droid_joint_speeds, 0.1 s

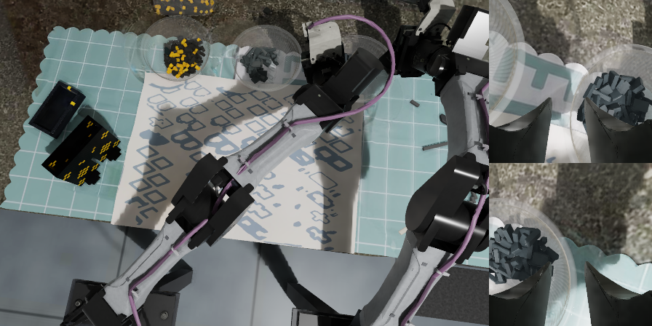R joints -11 143 121 -26 -28 -11, 606 -278 60, 67 34 -66, 27 -94 -21, 34. L joints -40 155 137 -22 -39 -46, 566 -129 57, 86 10 -50, 26 -93 27, 33. Camera 157 -1 771, 23 3 -97, 12 -99 0

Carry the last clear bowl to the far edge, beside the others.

[0.00, 0.01, 0.12, -0.06, 0.01, -0.01, 0.61, 0.00, -0.03, 0.03, -0.03, -0.02, 0.00, 0.61]
